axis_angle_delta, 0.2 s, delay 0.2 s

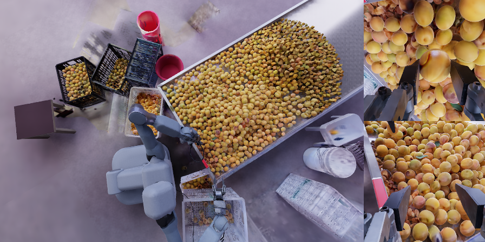R 433 -67 203, 24 88 -40, 92 -8 37, 56. L 369 228 136, 44 -28 -85, -9 93 -36, 33. Camera 197 291 1417, 3 11 -99, 98 -18 1

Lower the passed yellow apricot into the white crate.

right position: -2.7 12.3 -2.6; rotation: 0.65 -0.33 0.68 11.5; gripper: 5.5
left position: 3.0 -4.6 1.2; rotation: -0.59 -0.22 -0.78 17.8; gripper: 2.8
